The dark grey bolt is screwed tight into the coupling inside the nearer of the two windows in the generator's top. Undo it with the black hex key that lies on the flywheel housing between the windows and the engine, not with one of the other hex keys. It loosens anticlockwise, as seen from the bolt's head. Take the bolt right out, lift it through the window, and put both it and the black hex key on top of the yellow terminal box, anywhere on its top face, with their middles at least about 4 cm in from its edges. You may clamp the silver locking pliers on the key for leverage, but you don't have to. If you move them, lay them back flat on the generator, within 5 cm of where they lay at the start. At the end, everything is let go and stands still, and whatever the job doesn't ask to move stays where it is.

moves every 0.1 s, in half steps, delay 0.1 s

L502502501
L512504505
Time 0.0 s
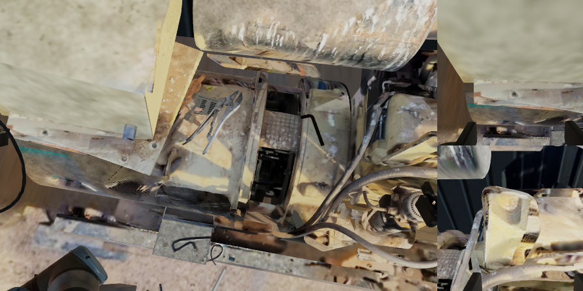C571 R616684294512553584599499487088 L375682322503586551599504487088

L528508512498504500500
L544514518498506500500
L559518522496508501500
L574522524498508500500
L589526527498510500500
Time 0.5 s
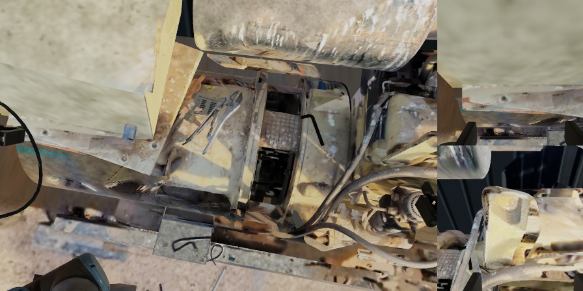C571 R616684294512553584599499487088 L382684325504587550599505484088

L605528525499512502500
L621530521499512502500
L636532515500512502500
L648534506504512499500
L659534492504514499500
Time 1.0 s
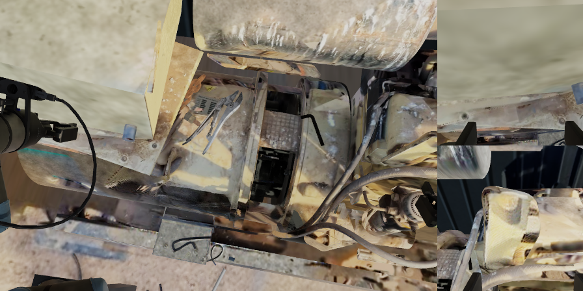C571 R616684294512553584599499487088 L410691330508587549596506474088

L666534478506514499500
L671534465506512499500
L671532450507512496500
L666530437509512494500
L657528427509512494500
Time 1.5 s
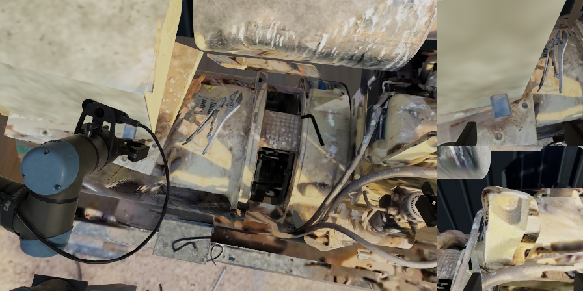C571 R616684294512553584599499487088 L449699323515584552593506464088

L646528417508512492500
L631524413506510492500
L612522414506510492500
L595518420506508492500
L575516429504508493500
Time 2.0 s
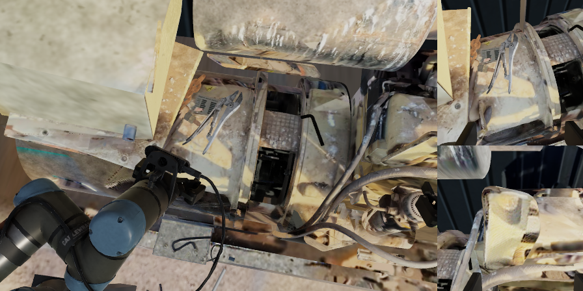C571 R616684294512553584599499487088 L479704305524580555590502457088

L554512445502504493500
L531506467
L513504486
L503500497
hold
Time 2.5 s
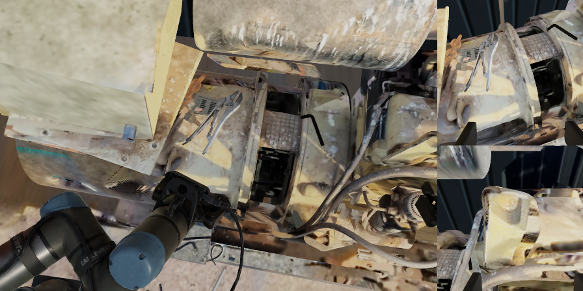C571 R616684294512553584599499487088 L489706295529578556589500454088

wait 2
L505498505
L523496519502500500500
L551494539504498499500
L579494560506496499500
L604500575506494499500
L624510588506494499500
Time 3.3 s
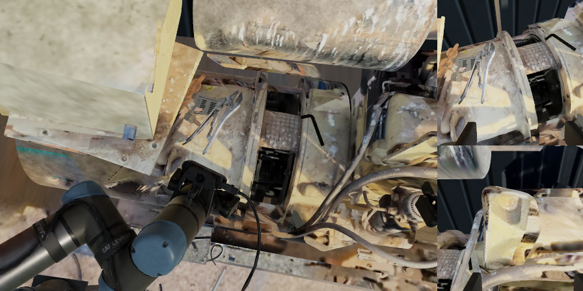C571 R616684294512553584599499487088 L496705301528577557589500455088

L642524596506494499500
L654542601508494498500
L661562599507492496500
L662582595509492496500
L658598586509492496500
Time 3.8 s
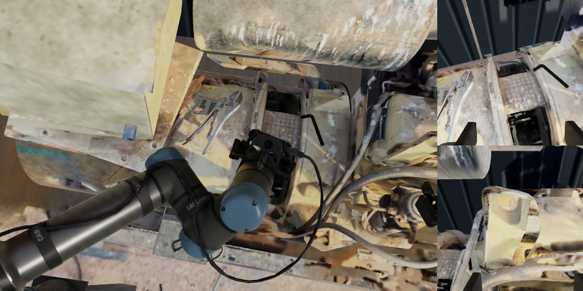C571 R616684294512553584599499487088 L532714325526573564592501461088

L647614576510492498500
L636622562507492496500
L618622550505494497500
L599616539505494497500
L577602528505496497500
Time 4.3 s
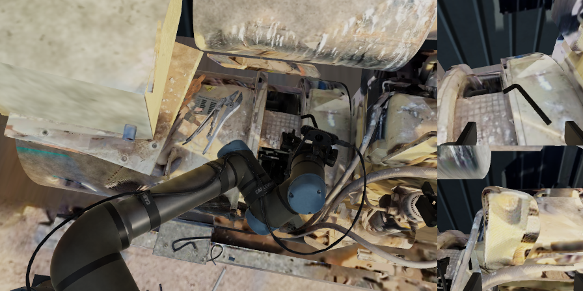C571 R616684294512553584599499487088 L564739341524568569594501466088

L556582519503496497500
L534552510
L514522505
L502506500
hold
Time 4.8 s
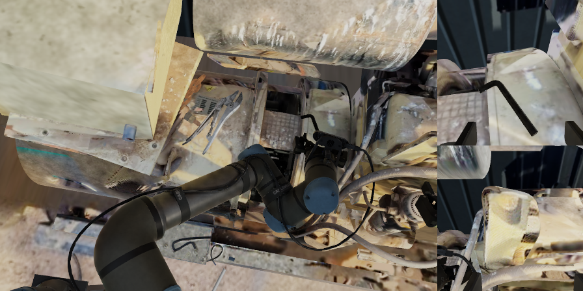C571 R616684294512553584599499487088 L574753344524566571595500468088

hold
hold
L506510507497498503460
L511518512493498504460
L512520514492498502460
L510520516492498502467
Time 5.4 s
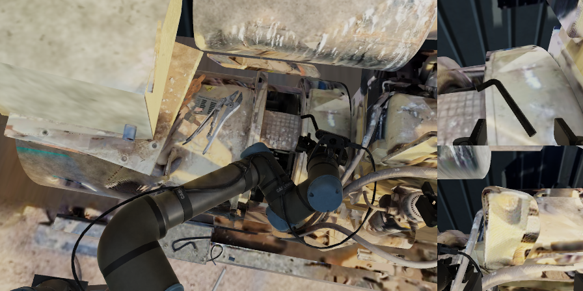C571 R616684294512553584599499487088 L575755345522568570595500469063

L513522517490498502482
L512520515490498502493
L510520516490498502500
L511522518490496502500
L511520518491496504500
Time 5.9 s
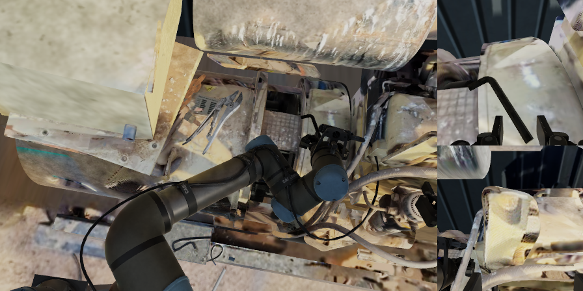C571 R616684294512553584599499487088 L578759348520573565595500470038

L505520511
L502518508
L501522506
L501524506
L502522508
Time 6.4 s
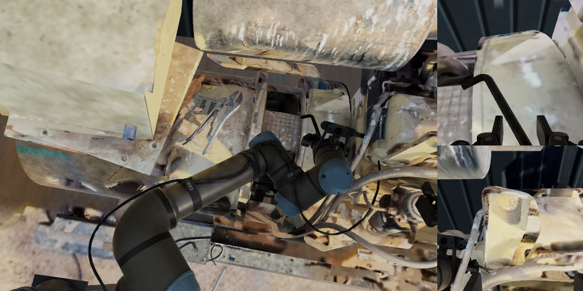C571 R616684294512553584599499487088 L579763349518576563596501472038

L500522508
L491514506501500498494
L484508504503500497494
L480502501504500499494
L484494502508498498495
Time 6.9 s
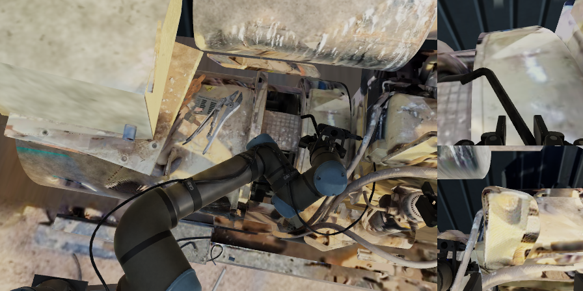C571 R616684294512553584599499487088 L578767350519575564596500472032

L484494502510498498495
L486494502510498498495
L491494498508500498500
L492494500510498498500
L492496500511498495500
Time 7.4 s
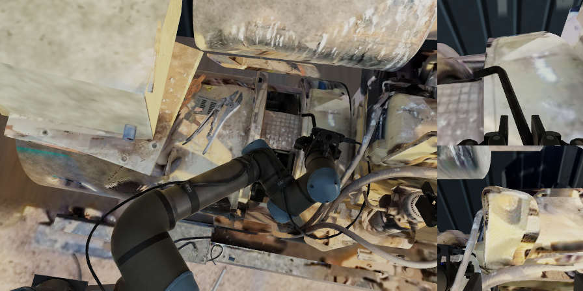C571 R616684294512553584599499487088 L575767350519570569596501473027

L491496498512498497500
L491498498510500498500
L494496500510500498500
L496498501506500499500
L498496499508500498494
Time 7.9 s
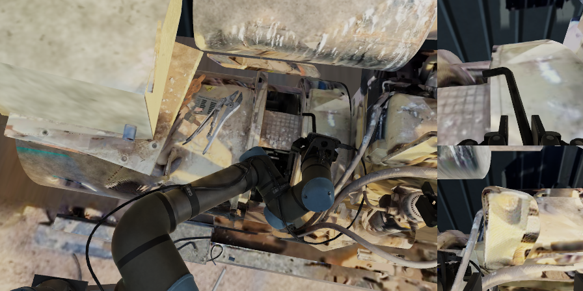C571 R616684294512553584599499487088 L573766350520564574596500474027

L496502499508500498494
L494502500512500497494
L494504500510500498500
L494504500510500498500
L494504500510500498500
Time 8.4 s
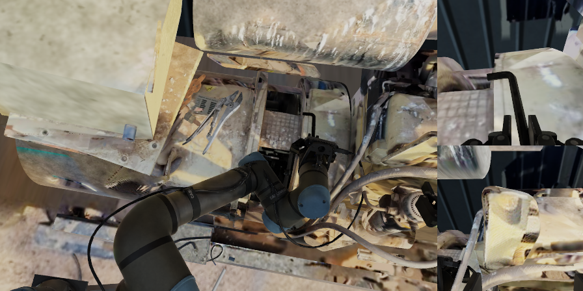C571 R616684294512553584599499487088 L572765350521558579597500474020

L496504499510498498500
L496504499514498497500
L496504499516500496500
L494502500518500497500
L494502500518500497500
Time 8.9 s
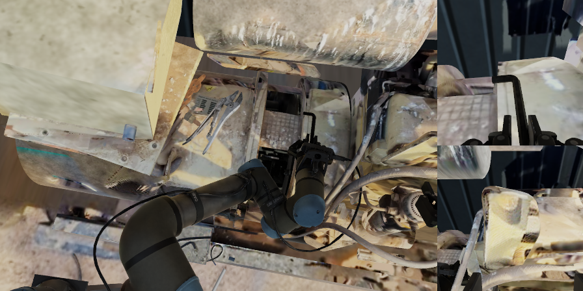C571 R616684294512553584599499487088 L571765350522550584597500475020

L496504499512498497500
L498502500506500499500
hold
hold
hold
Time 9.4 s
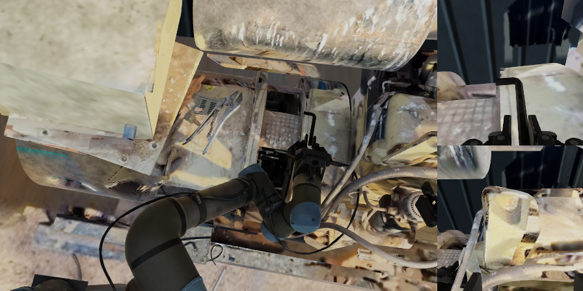C571 R616684294512553584599499487088 L570765350523542588597500475020

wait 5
L500502502
hold
L501504504
L501502504
L501504504
L500504502
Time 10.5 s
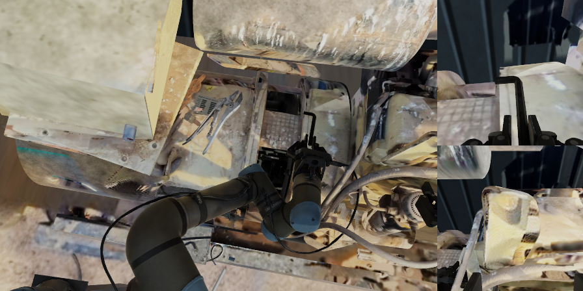C571 R616684294512553584599499487088 L570766350523542588597500475020

L500506500
L500504500
L500500500
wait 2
L500498500
L500496498
L500496498
L500494498
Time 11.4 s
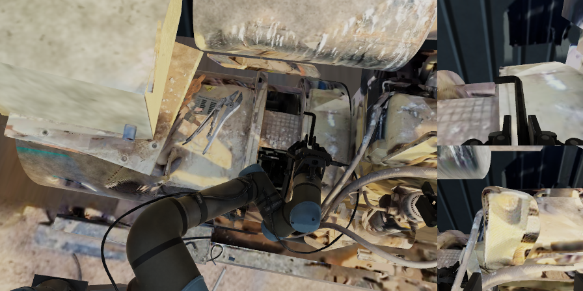C571 R616684294512553584599499487088 L570767350523542588597500475020

L500494498
L500494498
L500494498
L500494498
L500496500500500500480
L500498500500500500480
L500498500500500500481
L500498500500500500488
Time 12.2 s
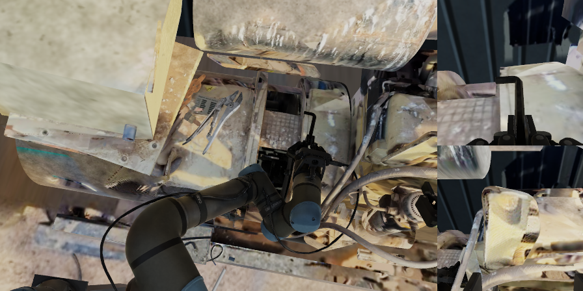C571 R616684294512553584599499487088 L570766350523543588597501475012

L500498500500500500488
L500500500500500500488
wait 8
L500486500
L500472500
L497454495489494490490
L493446489477488483490
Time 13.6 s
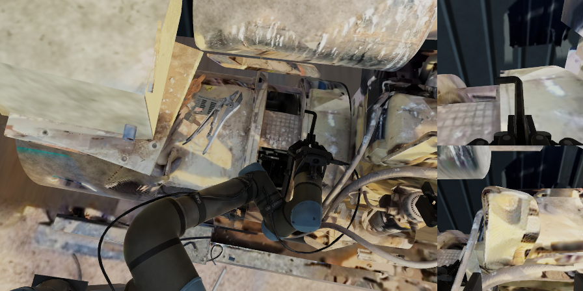C571 R616684294512553584599499487088 L570764350523542588597501475012

L478438471469484477490
L464438457467484477490
L446434435467484475490
L440428425467484475490
L437428423469484477490
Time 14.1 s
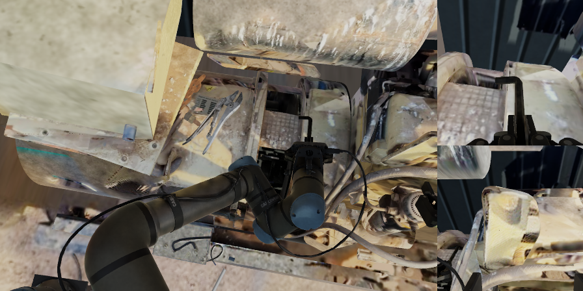C571 R616684294512553584599499487088 L563749340522559578597478489012

L444430426469484477490
L466458455470462454490
L485482481470436431490
L499504504471418417490
L499504502472418416490
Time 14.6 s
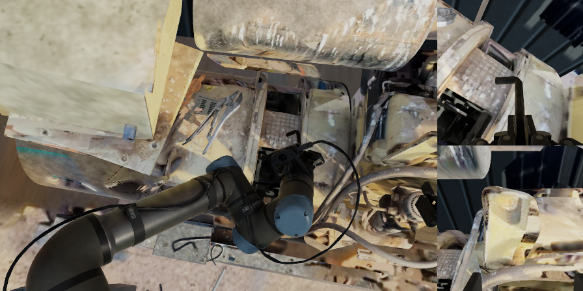C571 R616684294512553584599499487088 L555738329524568569580446526012

L499506502472418416490
L499506502471418417490
L499504502471418419490
L499506502471420419490
L499506502471418419490
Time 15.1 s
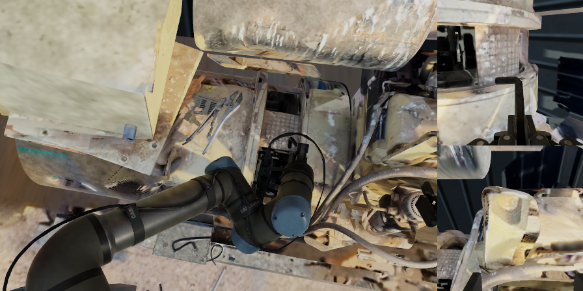C571 R616684294512553584599499487088 L555737329524568569500429570012

L500506500471418417490
L498506500471418417490
L500504500472418416490
L500506500472418416490
L500506500471418417490
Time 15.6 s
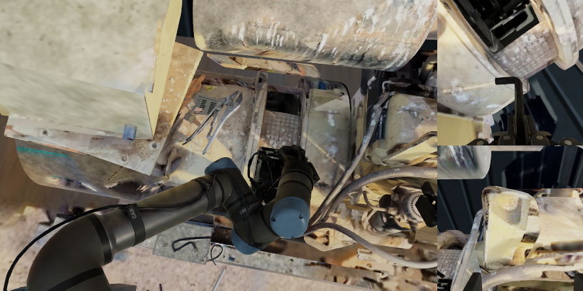C571 R616684294512553584599499487088 L554737329524568569420473553012

L500506502481448449490
L500506500493480479490
L500504502
L500504500
L500504500
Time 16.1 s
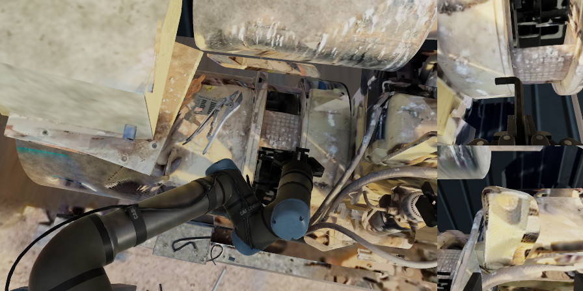C571 R616684294512553584599499487088 L554738329524568570404504529012

L500504500
hold
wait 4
L500510498
L495538489506498500490
L487576472513494503490
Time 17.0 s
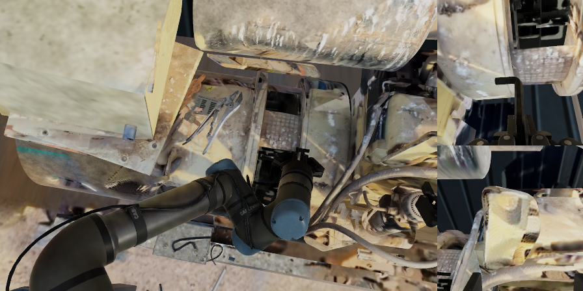C571 R616684294512553584599499487088 L554739329524567570404504529012

L475606457519492503490
L461616446521492501490
L448614441521494501490
L442600441520494499490
L445578448516494500490
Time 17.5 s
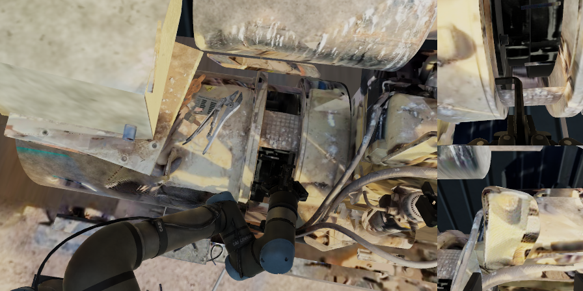C571 R616684294512553584599499487088 L547762319519556580403499524012

L462548464510496499490
L481522484
L495506495
hold
hold
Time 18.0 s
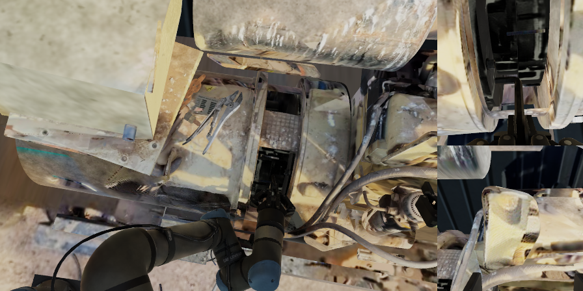C571 R616684294512553584599499487088 L541770313518551584402498522012

hold
L500510506
L501518512
L504520516
L504516516
L503514514
L503514514
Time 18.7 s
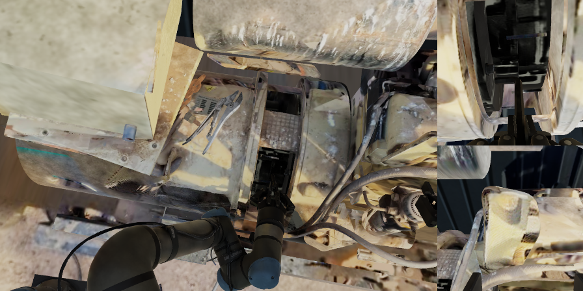C571 R616684294512553584599499487088 L541774315518551584402498522012

L503512512
L503512512
L501510512
L503510512
L502508510
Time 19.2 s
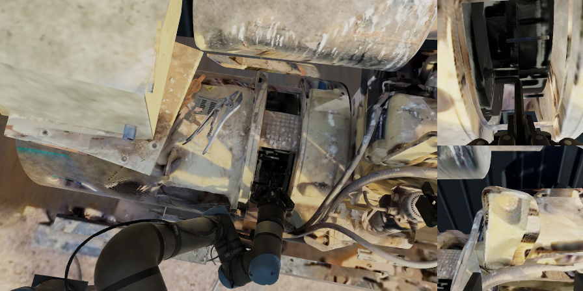C571 R616684294512553584599499487088 L541777317518551584402498522012

L502508508
L500506508
L502506508500498500490
L502504508
L501504506
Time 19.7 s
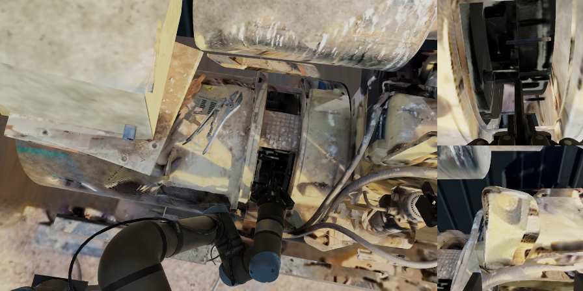C571 R616684294512553584599499487088 L542779318518552584402498522012

L501504504
L501504506
L500504506
L500504506
L501504506
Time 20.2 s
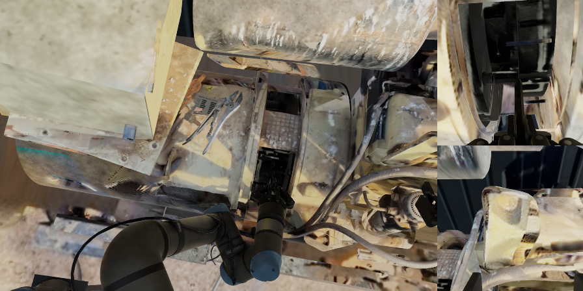C571 R616684294512553584599499487088 L542780319517552584402498521012

L501504506
L501504506
L500504506
L501504506
L501502506
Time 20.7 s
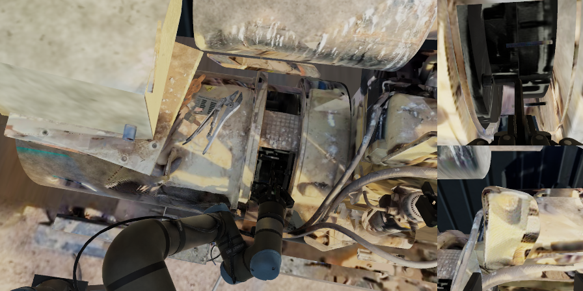C571 R616684294512553584599499487088 L542781320517552584402498521012

L501502506
L501502504
L501500504
hold
hold
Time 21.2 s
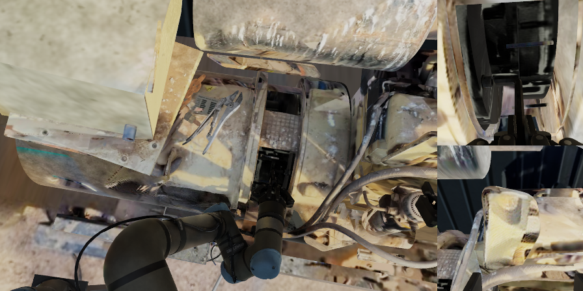C571 R616684294512553584599499487088 L542782321517552584402498521012

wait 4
L502498500502502501490
L505498497505504503490
L503498497
L505502497
L505502497
L507502496
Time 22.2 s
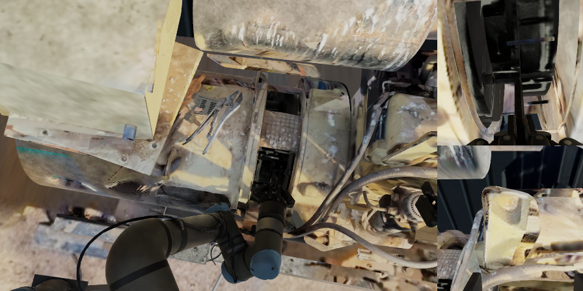C571 R616684294512553584599499487088 L543781321518550585403496523012

L505500497
L505500497
L505502497
L507502496
L507502496
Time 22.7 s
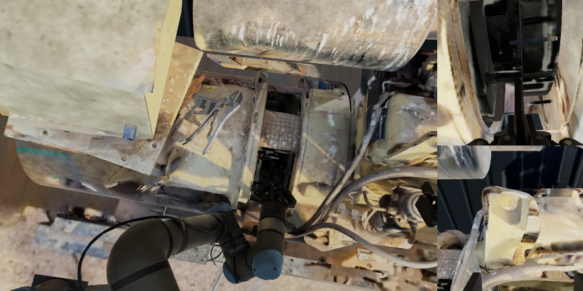C571 R616684294512553584599499487088 L544781321517550585403496522012

L507500496
L505500497
L505500497
L507500496
L507500496
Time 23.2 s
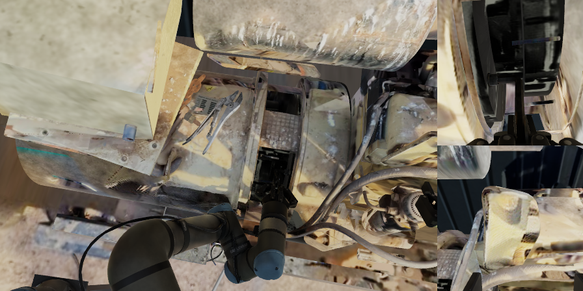C571 R616684294512553584599499487088 L545781321517550585403496522012

L507500496
L505500497
L505500497
L503500497
L503500497
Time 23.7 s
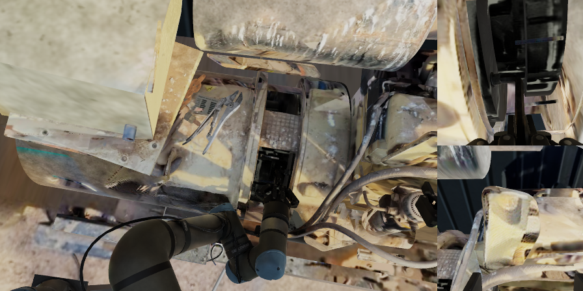C571 R616684294512553584599499487088 L546781320517550585403496522012

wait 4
L500498500494500500490
L501498506490500501490
L502496508488500501490
L502496510490500501490
L502496508490500501490
L502496508490500501490
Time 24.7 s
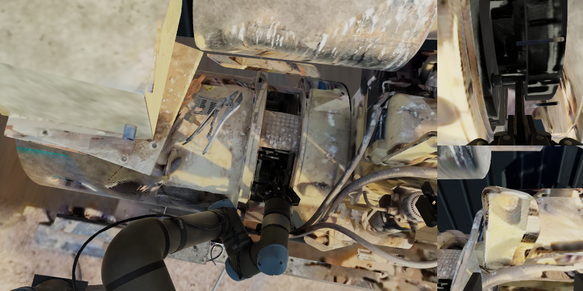C571 R616684294512553584599499487088 L547781321517556581403497522012

L500498506490500501490
L500496506492500500490
L500496506492500500490
L500496506492500502490
L500494506492500502490
